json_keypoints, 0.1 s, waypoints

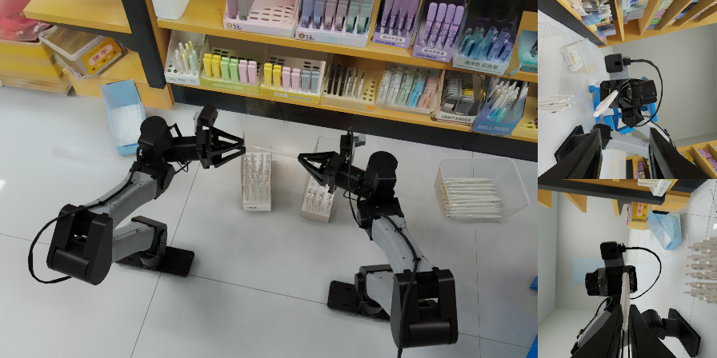R 216 -61 258, 29 96 -2, 12 -5 -99, 7. L 208 91 273, 24 -97 5, -19 0 98, 39. Camera -379 -109 1100, 52 12 -84, 21 -98 0
{"right": {"points": [181.7, -176.2, 259.5, 214.6, -60.6, 271.2, 217.9, -62.0, 244.1]}, "left": {"points": [178.8, 206.8, 267.3, 202.4, 90.5, 301.8, 213.5, 90.6, 244.0]}}

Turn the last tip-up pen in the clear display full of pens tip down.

{"right": {"points": [178.8, -176.3, 273.5, 207.0, -60.2, 289.2, 210.9, -60.3, 269.6]}, "left": {"points": [180.0, 206.4, 270.8, 203.6, 90.3, 306.2, 215.3, 90.3, 247.0]}}
